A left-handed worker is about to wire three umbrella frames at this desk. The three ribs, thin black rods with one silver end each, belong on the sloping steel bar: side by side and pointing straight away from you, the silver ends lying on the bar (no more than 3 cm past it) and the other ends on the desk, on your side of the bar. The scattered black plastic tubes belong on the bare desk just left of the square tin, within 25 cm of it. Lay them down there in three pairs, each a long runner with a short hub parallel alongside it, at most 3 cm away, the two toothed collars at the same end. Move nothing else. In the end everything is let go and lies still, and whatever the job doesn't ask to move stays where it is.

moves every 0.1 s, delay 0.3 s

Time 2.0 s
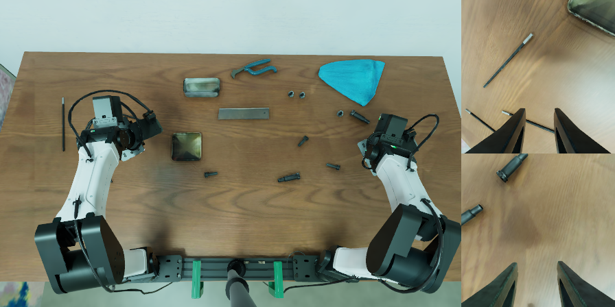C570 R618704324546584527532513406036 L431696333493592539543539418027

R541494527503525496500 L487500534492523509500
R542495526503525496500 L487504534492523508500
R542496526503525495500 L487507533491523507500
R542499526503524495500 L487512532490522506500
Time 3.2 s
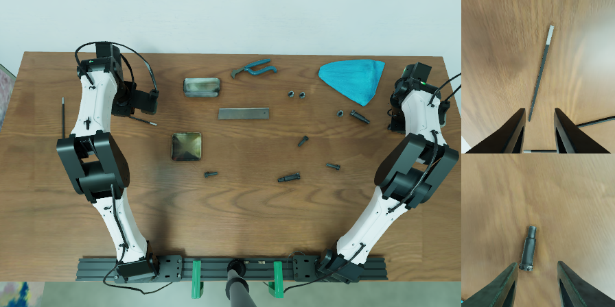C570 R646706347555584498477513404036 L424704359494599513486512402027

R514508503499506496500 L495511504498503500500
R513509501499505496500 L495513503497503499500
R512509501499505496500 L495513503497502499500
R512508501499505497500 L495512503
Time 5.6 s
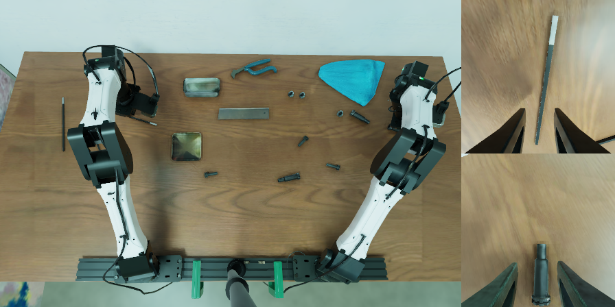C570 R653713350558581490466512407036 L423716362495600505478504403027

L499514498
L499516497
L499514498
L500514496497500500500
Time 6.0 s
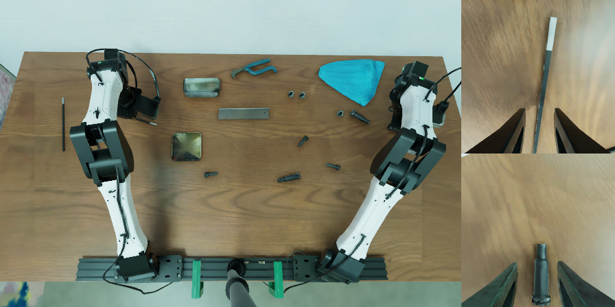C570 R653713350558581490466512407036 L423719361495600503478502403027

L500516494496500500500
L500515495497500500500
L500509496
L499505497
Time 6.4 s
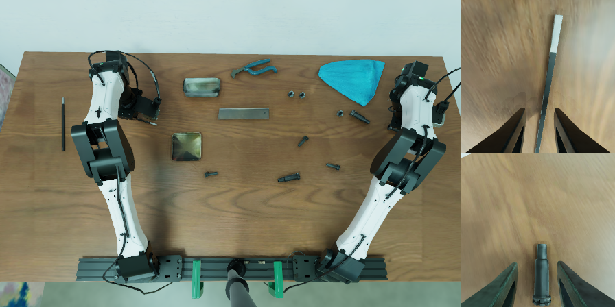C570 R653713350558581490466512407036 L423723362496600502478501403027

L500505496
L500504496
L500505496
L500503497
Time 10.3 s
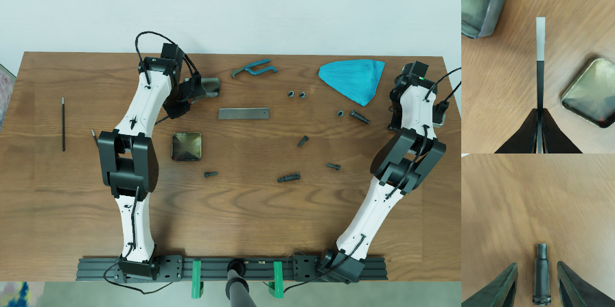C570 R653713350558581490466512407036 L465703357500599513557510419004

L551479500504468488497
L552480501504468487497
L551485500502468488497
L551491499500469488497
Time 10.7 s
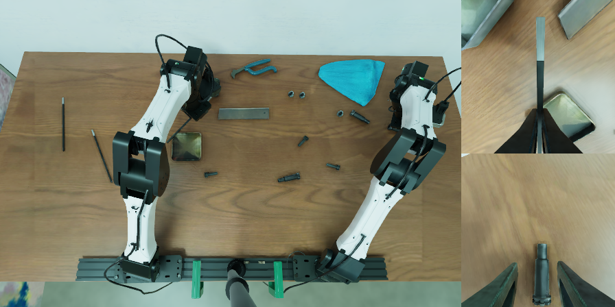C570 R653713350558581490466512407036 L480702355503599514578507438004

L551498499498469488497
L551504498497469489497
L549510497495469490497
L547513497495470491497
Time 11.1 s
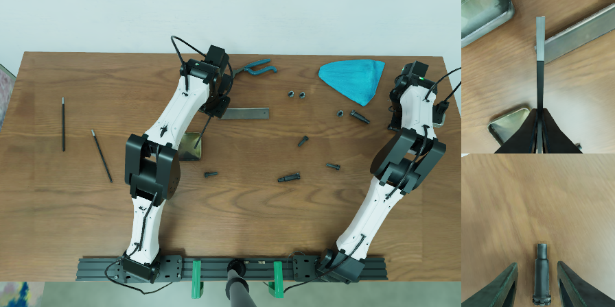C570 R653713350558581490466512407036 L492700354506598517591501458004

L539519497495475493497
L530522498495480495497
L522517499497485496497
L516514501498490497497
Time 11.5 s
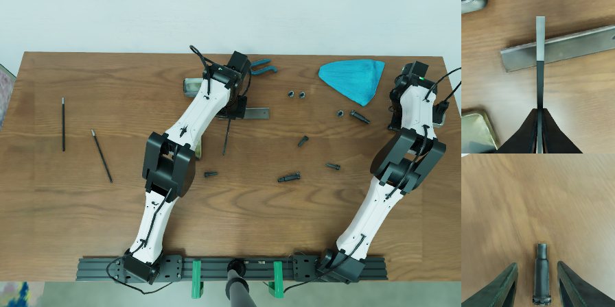C570 R653713350558581490466512407036 L505705353508599513599494484004

L513509502500494498497
L513509503500496498497
L513505503501498498497
L513503502501498498497
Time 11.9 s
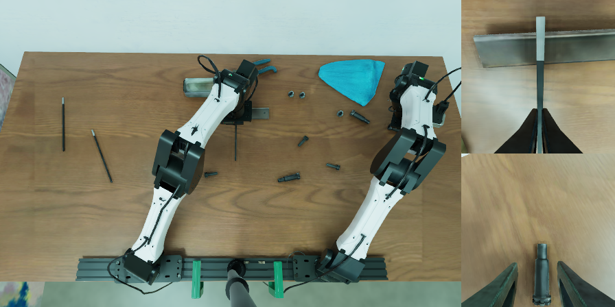C570 R653713350558581490466512407036 L509714352507599508600493498004

L513502502502499498497
L513502503502499498497
L512504502
L511502502
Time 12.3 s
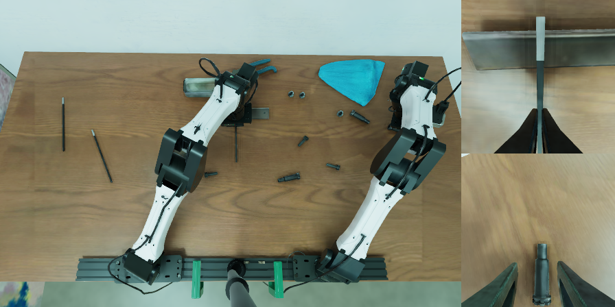C570 R653713350558581490466512407036 L509718352506600506600494500004

L511502501
L510503500
L510503499
L509504497
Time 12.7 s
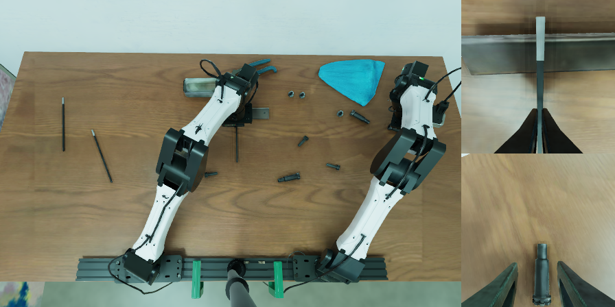C570 R653713350558581490466512407036 L510719353506600507600493500004

L508504496
L508504496
L508503496
L508502497
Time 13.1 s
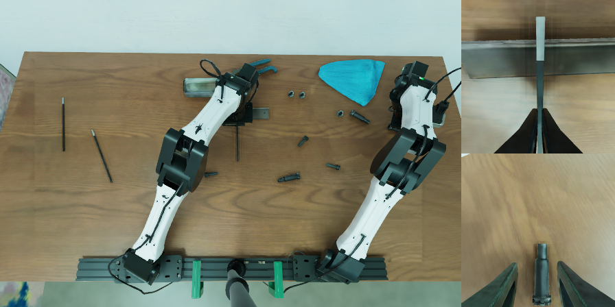C570 R653713350558581490466512407036 L510719353507599508600493500004

L507502497
L505502498
L502502499
hold
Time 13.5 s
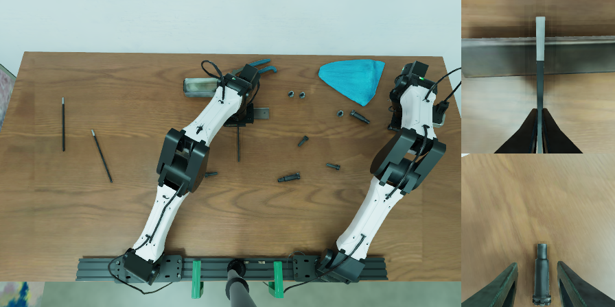C570 R653713350558581490466512407036 L511719353507599508600493500004

hold
hold
hold
hold
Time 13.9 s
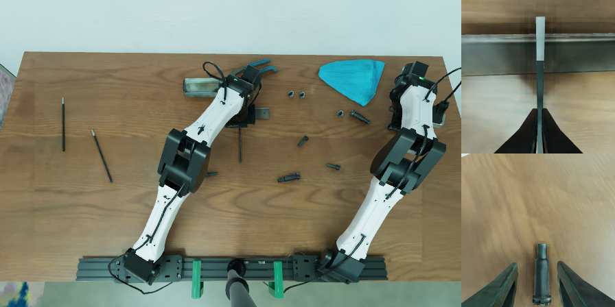C570 R653713350558581490466512407036 L512720352508599508600492501004

L499499500499500500528
L500500500499500500528
L500499501499500500517
L500496502
L501493504
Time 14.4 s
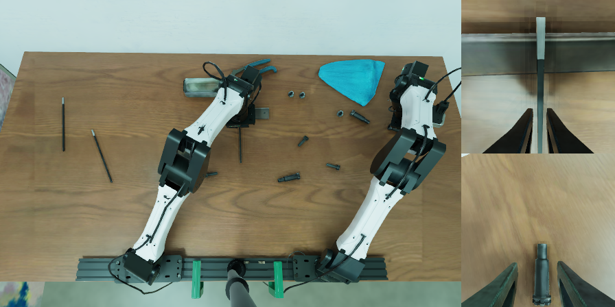C570 R653713350558581490466512407036 L512721352507599507600493501031

L501493504
L501490503502500499500
L500488501
L500480501503500499500
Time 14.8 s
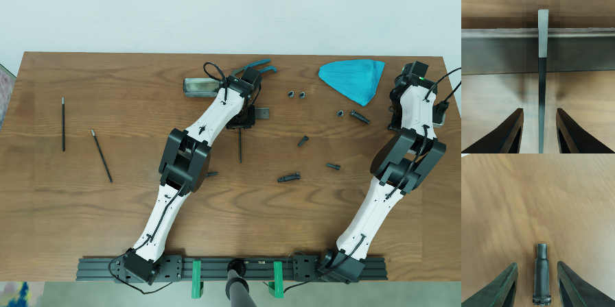C570 R653713350558581490466512407036 L512721352507600506600493501031

L500472502505500498500
L505460502508502496500
L509448501510504495500
L521448498513509495500
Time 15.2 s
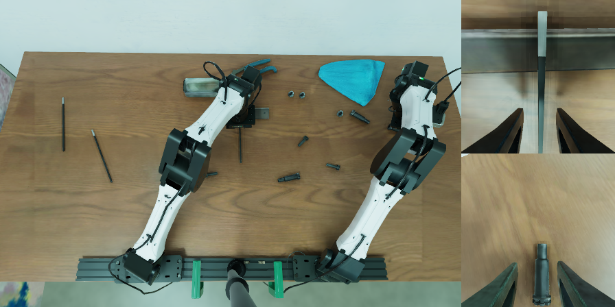C570 R653713350558581490466512407036 L512720352507600506600493501031

L532456493514515495500
L540470488514519497500
L540480485513521499500
L538485486512521500500
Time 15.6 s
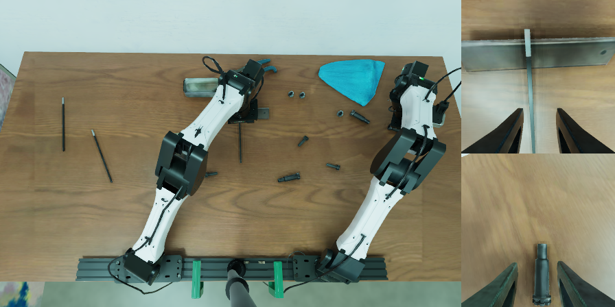C570 R653713350558581490466512407036 L518709353514598516599487495031

L536485487513520500500
L536484489514520500500
L535484488514519501500
L536483488515519500500
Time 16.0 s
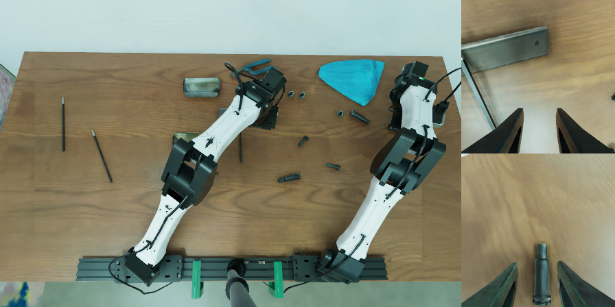C570 R653713350558581490466512407036 L531708349520595522596485476031

L536486489515519500500
L534490489514518501500
L535492490514517501500
L521495493510512502500
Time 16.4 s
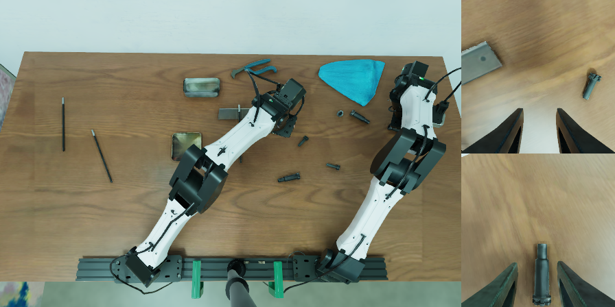C570 R653713350558581490466512407036 L547708345529591530588487454031

L518503494509511503500
L517508496508509503500
L517513497508509503500
L512515495505507504500
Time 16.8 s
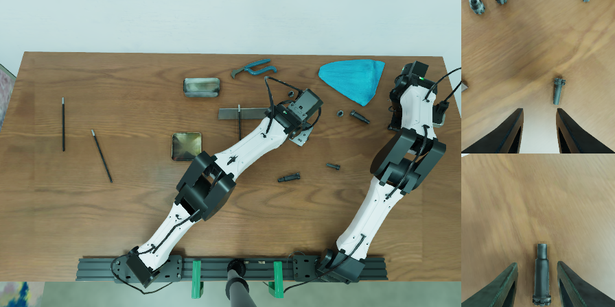C570 R653713350558581490466512407036 L557705342536587534580491440031

L509516495504506504500
L506515498504504504500
L505514500503504504500
L504515499503504504500
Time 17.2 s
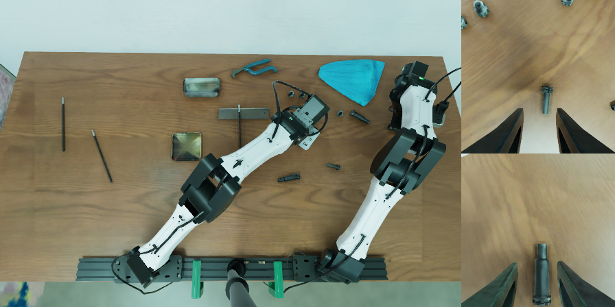C570 R653713350558581490466512407036 L562708341538585536575494434031

L505513499503503503500
L506508499504503502500
L506509499503503502500
L505511498503503502500
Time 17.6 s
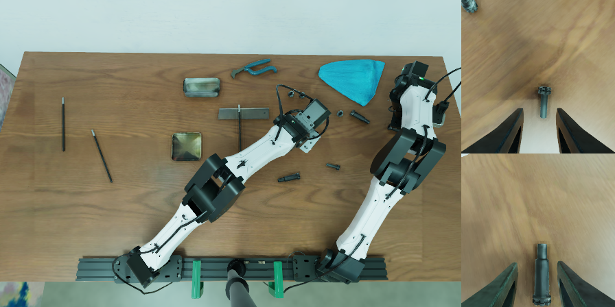C570 R653713350558581490466512407036 L564712341538585536574496433031

L503509499503503502500
L502506499502502502500
L500506498502502503500
L499506499502502503500
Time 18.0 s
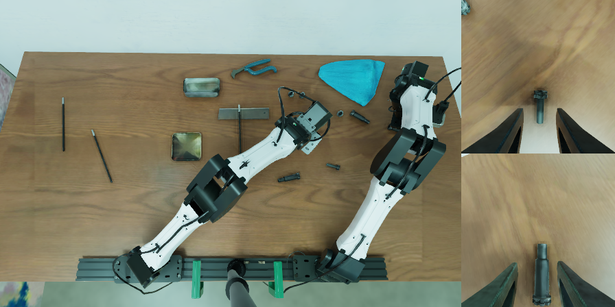C570 R653713350558581490466512407036 L566713340539584537573496431031

L499506499502502503500
L499506499501501503500
L499506499
L500505499
hold
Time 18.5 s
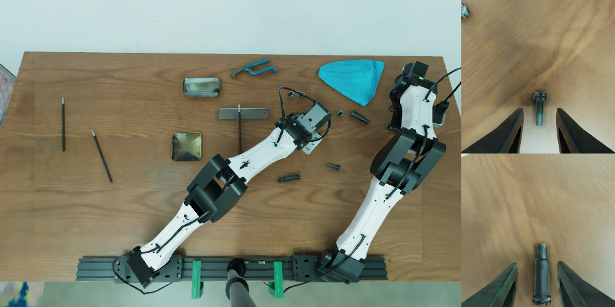C570 R653713350558581490466512407036 L566713340538584537572498431031

L500498500
L500497501
L500497501
L501497501
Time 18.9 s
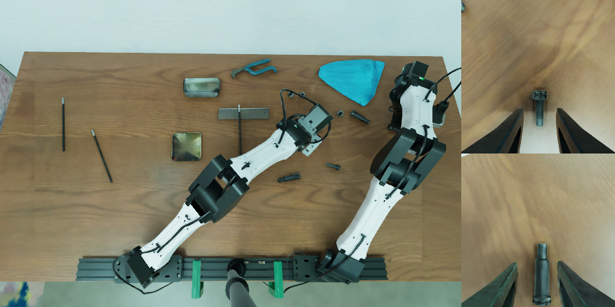C570 R653713350558581490466512407036 L566715340537585537572499430031

L501497501
L501497501
hold
hold
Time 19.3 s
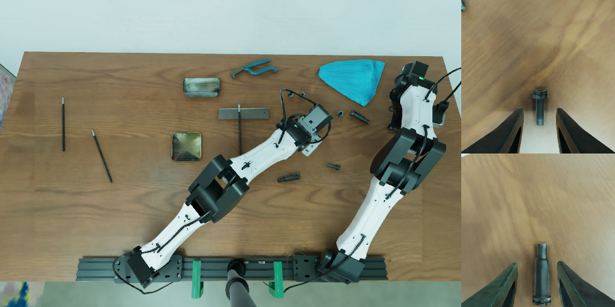C570 R653713350558581490466512407036 L566715340537585537572500430031

hold
R501508500499501501500 L500507500
R501515499 L499514499499500501500
R502519500498501501500 L499519499
R502514500 L497521498
R502511501 L497521497498499502500
R503507502501501500500 L496520497498499503500
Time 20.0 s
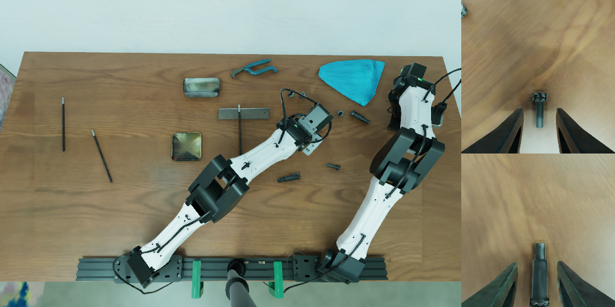C570 R653717350557581488466510407036 L566715340537585538572499430031

R502507502 L496521496498499503500
R502510501 L496522497498499503500
R502509502 L497518497
R501509501500501501500 L498517497
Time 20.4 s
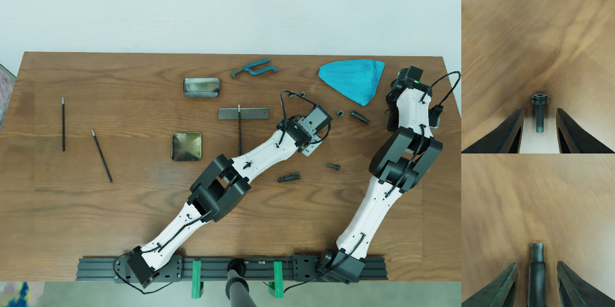C570 R653720349556582487466509406036 L566718341536585537572500430031

R500510500 L498517497
R501507501 L497515496
R501503502 L496515495497500502500
R501501502 L495515495497500502500
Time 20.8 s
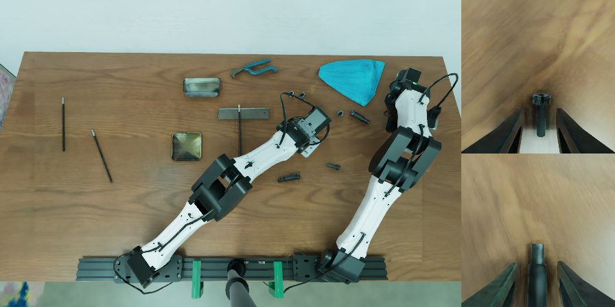C570 R653723349556582486466508406036 L566720341536585537572500430031

R501501502 L496514495497500502500
R501500502 L496513495498500502500
R501501502 L496512496498500502500
R501500502 L496511496
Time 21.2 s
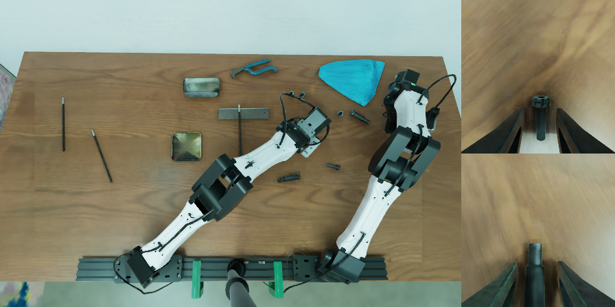C570 R653724349556582486466507406036 L566721341536585537572500430031

R501500502 L498508496
R501501502 L499505498
R501500502 L500502499
hold
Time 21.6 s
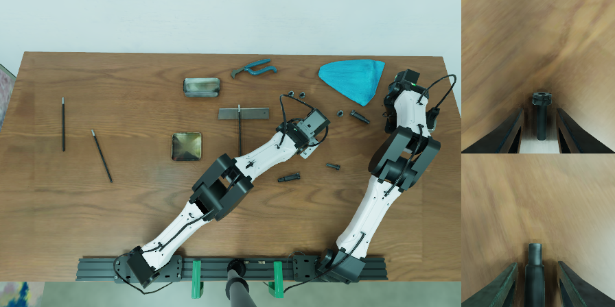C570 R653724349556582486465508407036 L565724340535587536572500430031

hold
hold
hold
R499501500499500500464 L500500500500500500469
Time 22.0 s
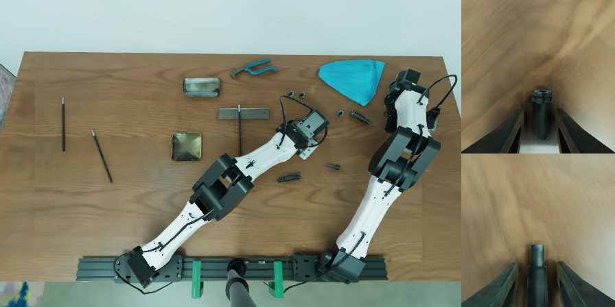C570 R654724350556582487465509407036 L565724340534587536572500430031

R499501500499500500464 L500500500500500500469
R499500500499500500484 L500500499500500500491
R499500499499500500484 L500500500500500500492
R499500499500500500484 L500500500500500500492
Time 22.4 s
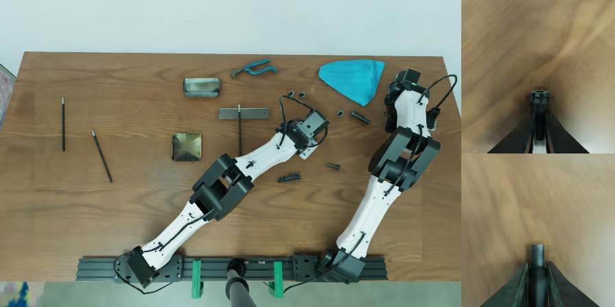C570 R654724350556582487465509407017 L565724340534587536572501431009

L500500499500500500492
R499485499501500499490 L500489499
R499470499502500498490 L500479499501500498492
R491452500505497498490 L498463500502499497492
R484433502508494497490 L497448499503499496492
R474430504509489497490 L490442500504497494492
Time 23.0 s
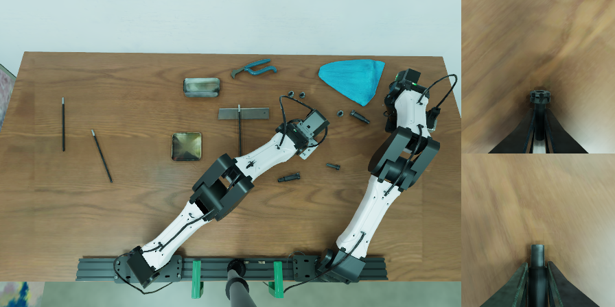C570 R654724350555582486464508407017 L565724340534587536572501431009

R465435510509485497490 L486438502506496492492
R457451510506482498490 L482440504506494492492
R453469507503480500490 L478448504505493492492
R453478504501479500490 L473457505505492493492
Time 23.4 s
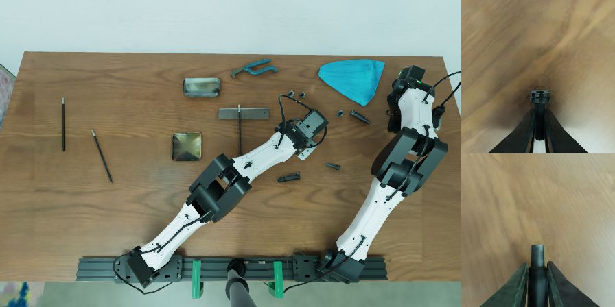C570 R648711348556582493470513406017 L562719337533587536572501431009

R455479502501480500490 L468463507504491494492
R455477503502479500490 L464466508504489495492
R454476504502479500490 L464467508504489495492
R457476504502480500490 L466468508504489495492
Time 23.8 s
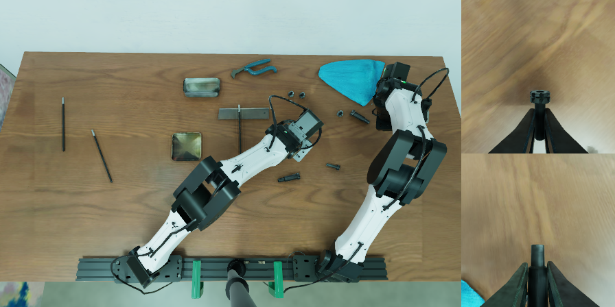C570 R633709350555584503488512402017 L555712334535586538575499433009

R456477504503479500490 L466469508505489495492
R455478504503479499490 L464470508505488495492
R458479503503480499490 L465471507504489495492
R456479504503479499490 L465471508504488495492
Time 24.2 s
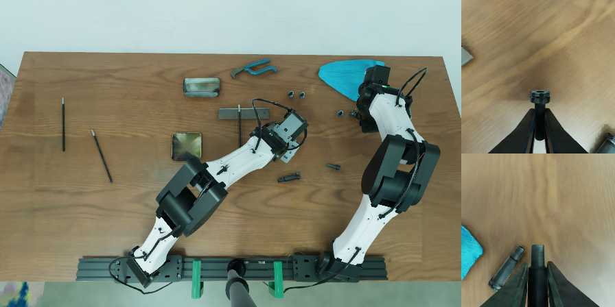C570 R620708350552585512504511401017 L545711333532586540579499439009

R456480502503478500490 L464472507505488495492
R459480502503480499490 L466473507505489495492
R458480502503479499490 L465474507505488495492
R456481503504478499490 L464475507505488495492
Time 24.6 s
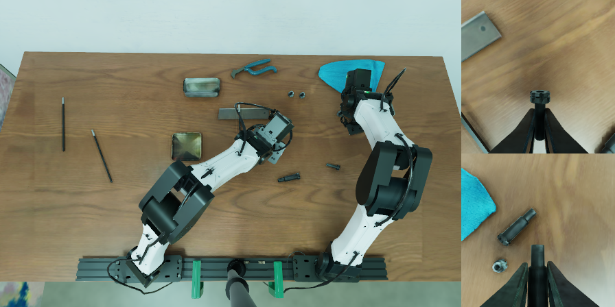C570 R605708351547585523526511404017 L533710332528586543585499447009

R459481502503480500490 L466476506505488496492
R458481502503479500490 L465476506505488496492
R457481502504479499490 L464476506505487496492
R459482501504480499490 L465477506505488496492
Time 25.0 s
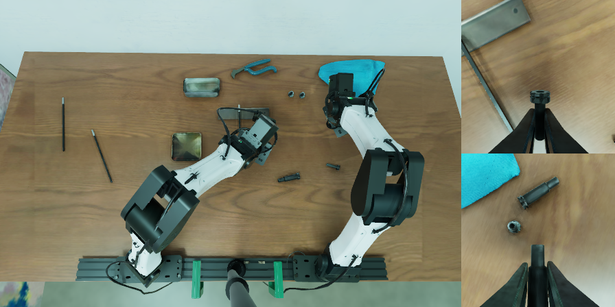C570 R592708351541586531544511411017 L522709331525585546589498455009

R457482501504479499490 L464477507505487496492
R457482501504478499490 L463478506505487496492
R460482500504480500490 L466479505505487496492
R458482500505479500490 L465479505506487496492
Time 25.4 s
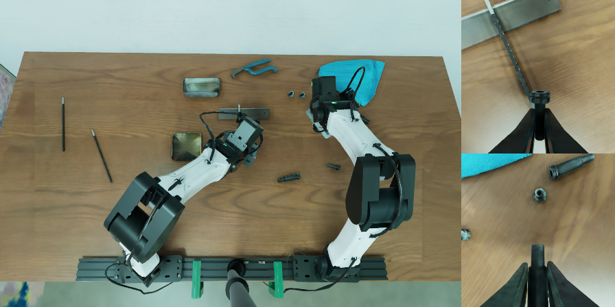C570 R579708352534586538560511421017 L512709330521585548593498463009

R456482501505479500490 L464480505506486496492
R458482500505480499490 L465480505505487497492
R457482500505479499490 L464480505505486497492
R456482500505478499490 L463481504505486497492
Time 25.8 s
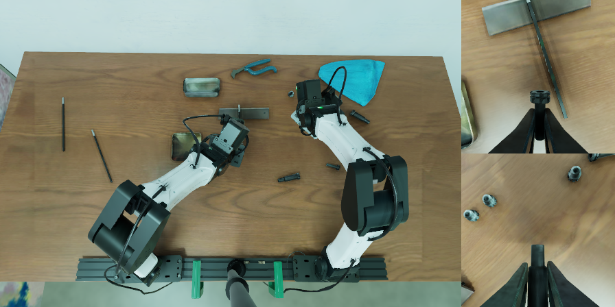C570 R566708352526586544574512434017 L502708328516585550596497473009

R459482500505480500490 L464483503505486497492
R456482500505479500490 L463483503505486497492
R455482500505479500490 L463483503505485497492
R456483501505479500490 L464483503505486497492
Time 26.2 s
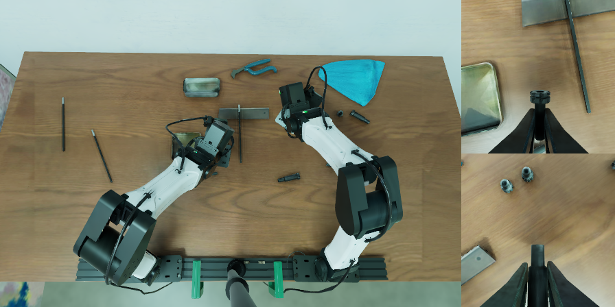C570 R553707353517585549586512450017 L491707327511585552599497485009

R454483502506479500490 L464483503506485498492
R453483504506479500490 L462485502505485498492
R453485504506479500490 L463485502505485498492
R451486506506479500490 L463485502505485498492
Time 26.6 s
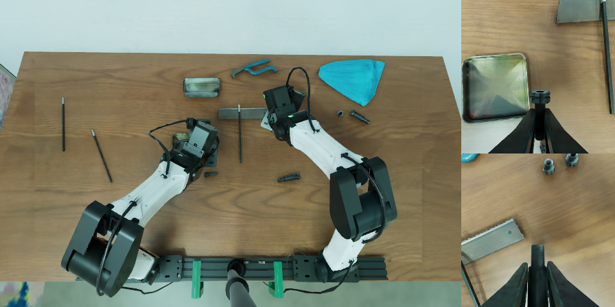C570 R540707352508585553594512467017 L481707326505584554600496496009

R450487506505479500490 L463485500505485498492
R450487505505479500490 L463486500505484499492
R449486505506479500490 L463486499505484499492
R448486505507479500490 L463487499504484499492
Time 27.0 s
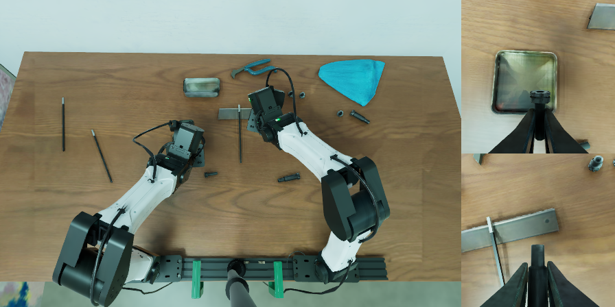C570 R527706352498584555598512486017 L471706326499584555599495509009

R447486505507479500490 L462488498504484499492
R447486504507479501490 L463488499505484499492
R447486504507479501490 L463488498505484500492
R447486503507479501490 L464487498505484500492
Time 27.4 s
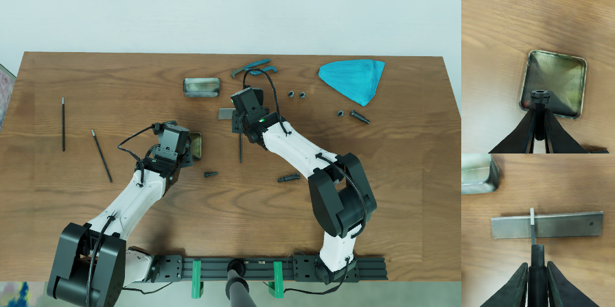C570 R512706353488582555599511505017 L460706325492583555597494523009

R446486503507479501490 L464487499505484500492
R446486503507479501490 L464488498504484500492
R446485502507480501490 L464489497504484500492
R446485502508480501490 L464489497504484500492
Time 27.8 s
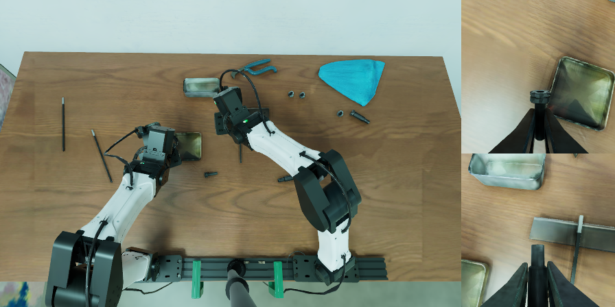C570 R499707353479581555597511521017 L452706324485583554594494535009

R446485501508480501490 L464489496505484500492
R447487500507480501490 L465489496505484500492
R447487499507480501490 L465491496504484500492
R447488498507481500490 L465492497504484501492
